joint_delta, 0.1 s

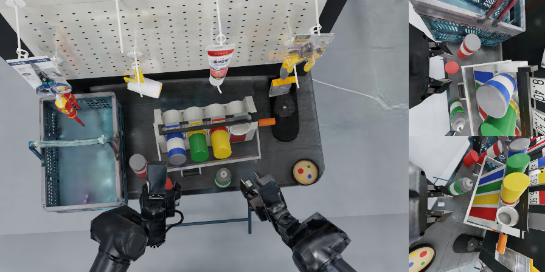R joints -20 -35 50 -88 -45 25 -12, 501 -127 70, 68 36 -64, 47 -88 0, 32. L joints -17 14 -25 -92 60 61 48, 491 109 100, 52 -4 -85, -6 -100 1, 57. Camera 280 4 1603, 22 -1 -97, -4 -100 0

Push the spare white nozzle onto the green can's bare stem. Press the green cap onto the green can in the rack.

R500500500500500500500499 L498500497503499498501501
